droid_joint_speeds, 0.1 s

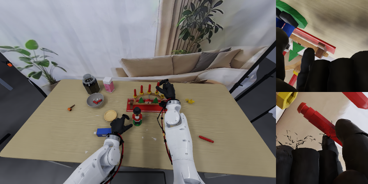R joints -83 -98 96 -80 -46 -15 -9, 593 -142 224, 59 79 17, -80 60 -3, 13, tips 15 -137 198, 21 -148 187, -4 -128 129, 4 -129 100, 23 -132 101. L joints 96 -69 -50 -86 37 18 32, 422 52 43, 39 -82 -43, 91 42 1, 33, tips -18 138 197, -6 174 189, -21 138 96, -6 135 87, 10 128 81. Camera 90 -17 708, 67 1 -74, 1 -100 -1

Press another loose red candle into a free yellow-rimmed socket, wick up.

[0.00, 0.00, 0.00, 0.00, 0.00, 0.00, 0.00, 1.00, 0.000, 0.000, 0.000, 0.000, 0.000, 0.000, 0.000, 0.000, 0.000, 0.000, 0.000, 0.000, 0.000, 0.000, 0.000, -0.05, -0.06, 0.00, 0.13, -0.07, -0.11, 0.00, 0.67, 0.000, 0.000, 0.000, 0.000, 0.000, 0.000, 0.000, 0.000, 0.000, 0.000, 0.000, 0.000, 0.000, 0.000, 0.000]
